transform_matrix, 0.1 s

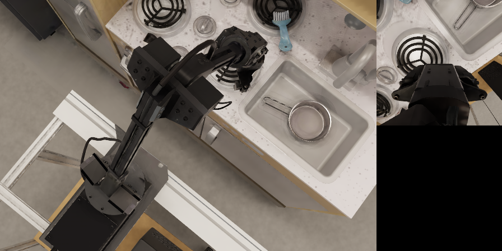R 320 -37 66, 0 1 -100, -69 -72 -1, 50. Camera 66 -104 842, 13 10 -99, 61 -79 0
matrix: 0.722 -0.692 0.003 0.320 -0.692 -0.722 0.012 -0.037 -0.006 -0.010 -1.000 0.066; gripper: 0.050

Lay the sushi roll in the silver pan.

matrix: 0.905 -0.426 -0.001 0.305 -0.426 -0.905 0.011 0.031 -0.006 -0.010 -1.000 0.067; gripper: 0.051
